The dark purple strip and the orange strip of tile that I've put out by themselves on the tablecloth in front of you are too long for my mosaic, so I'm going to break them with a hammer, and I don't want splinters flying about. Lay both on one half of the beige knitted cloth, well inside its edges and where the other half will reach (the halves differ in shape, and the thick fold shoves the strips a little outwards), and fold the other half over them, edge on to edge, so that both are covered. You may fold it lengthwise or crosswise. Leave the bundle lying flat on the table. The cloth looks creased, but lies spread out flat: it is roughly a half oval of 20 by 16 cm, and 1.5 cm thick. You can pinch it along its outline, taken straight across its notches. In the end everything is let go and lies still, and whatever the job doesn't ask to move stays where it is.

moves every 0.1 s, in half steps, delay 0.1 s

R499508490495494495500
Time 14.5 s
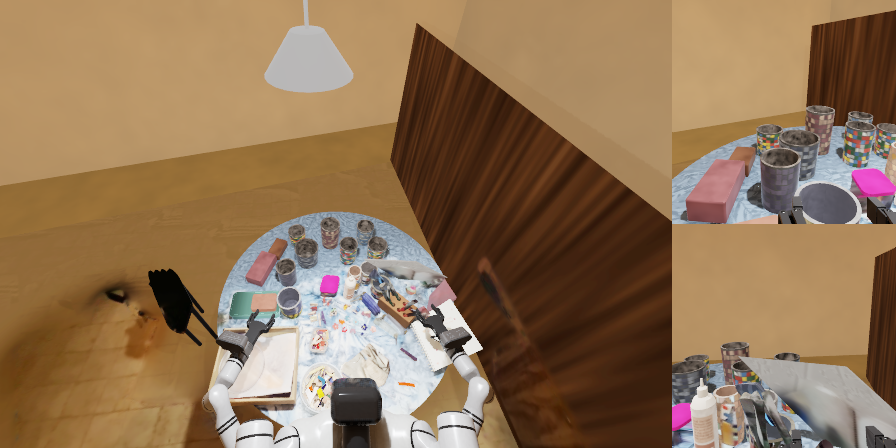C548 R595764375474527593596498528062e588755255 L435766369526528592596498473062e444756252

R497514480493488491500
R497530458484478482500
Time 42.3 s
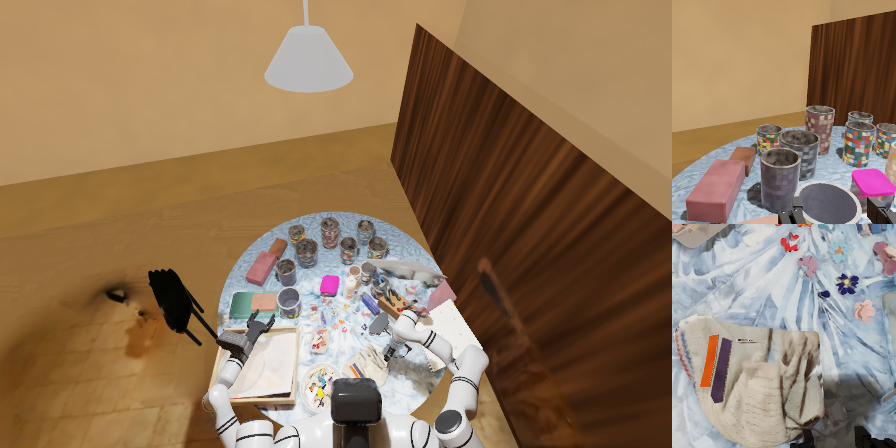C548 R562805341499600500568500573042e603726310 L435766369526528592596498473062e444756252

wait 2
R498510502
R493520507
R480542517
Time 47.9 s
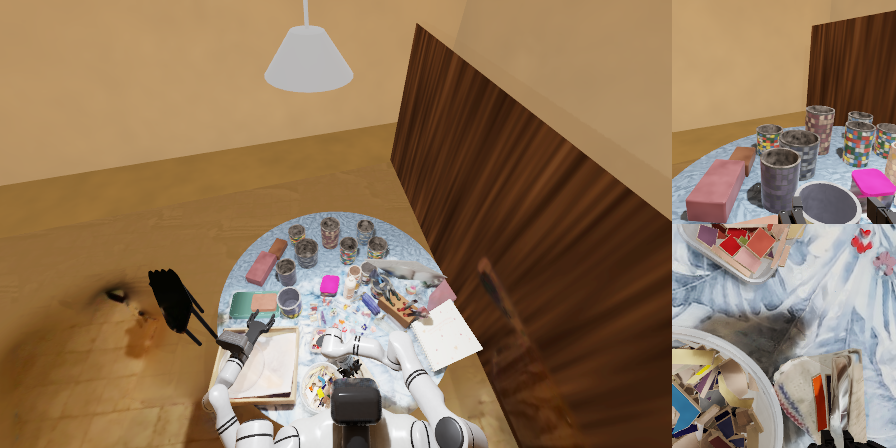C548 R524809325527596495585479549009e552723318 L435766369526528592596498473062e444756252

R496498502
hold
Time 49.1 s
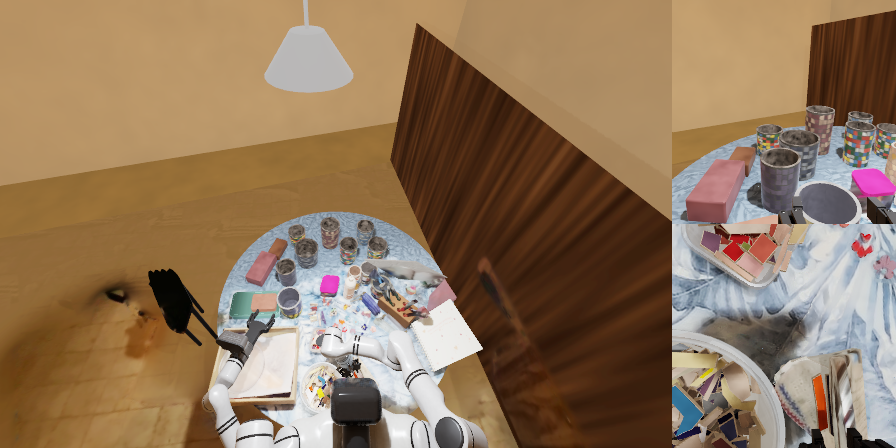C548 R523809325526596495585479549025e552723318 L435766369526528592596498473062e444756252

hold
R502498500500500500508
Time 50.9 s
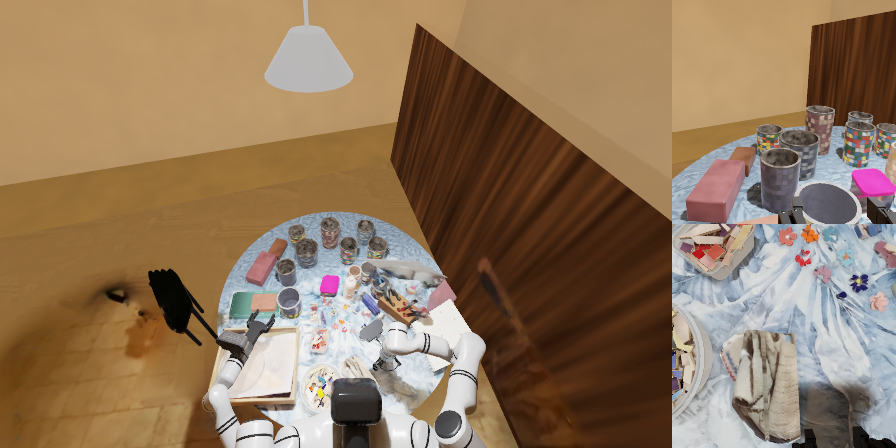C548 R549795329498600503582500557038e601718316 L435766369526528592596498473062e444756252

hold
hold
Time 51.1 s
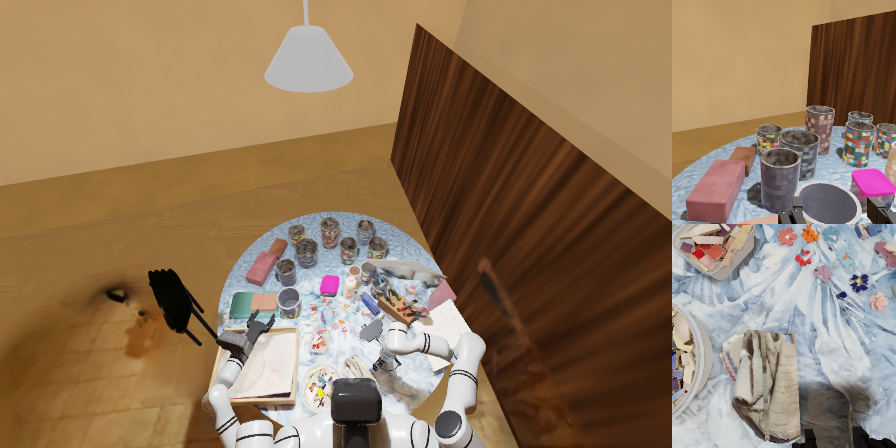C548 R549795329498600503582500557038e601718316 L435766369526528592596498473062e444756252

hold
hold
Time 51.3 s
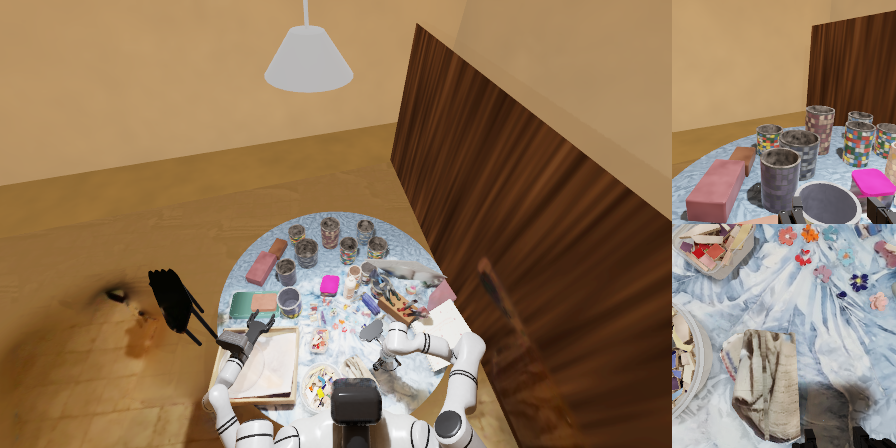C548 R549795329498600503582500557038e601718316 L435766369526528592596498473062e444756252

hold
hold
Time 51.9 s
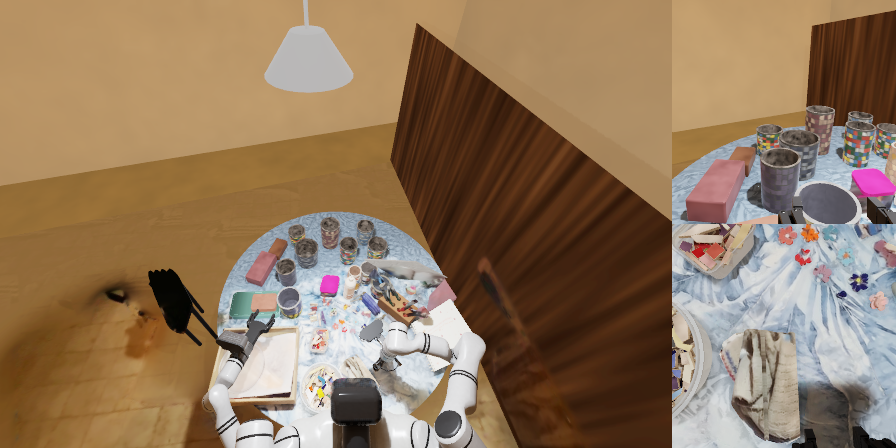C548 R549795329498600503582500557038e601718316 L435766369526528592596498473062e444756252

hold
hold
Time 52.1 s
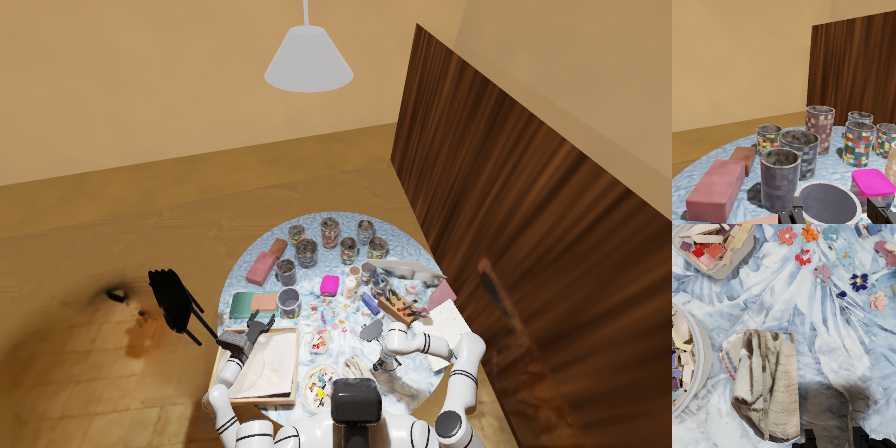C548 R549795329498600503582500557038e601718316 L435766369526528592596498473062e444756252

done
